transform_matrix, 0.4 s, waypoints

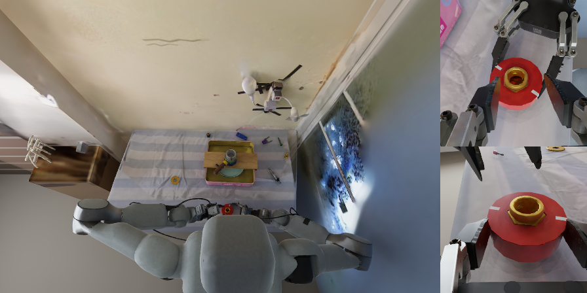R 234 1 23, 20 92 -33, 98 -22 0, 68. L 223 20 75, 18 -68 -71, -97 -26 0, 43. Camera 36 25 1293, 43 1 -90, 0 -100 -1
right matrix: 0.074 0.976 0.205 0.234 0.322 -0.218 0.921 0.001 0.944 -0.003 -0.331 0.023; gripper: 0.068
left matrix: 0.186 -0.965 0.182 0.223 -0.685 -0.260 -0.680 0.020 0.704 0.002 -0.710 0.075; gripper: 0.043

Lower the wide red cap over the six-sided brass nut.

right matrix: 0.050 0.988 0.147 0.228 0.336 -0.156 0.929 -0.002 0.940 0.003 -0.340 0.020; gripper: 0.053
left matrix: 0.186 -0.965 0.183 0.223 -0.685 -0.261 -0.681 0.020 0.705 0.002 -0.709 0.075; gripper: 0.042
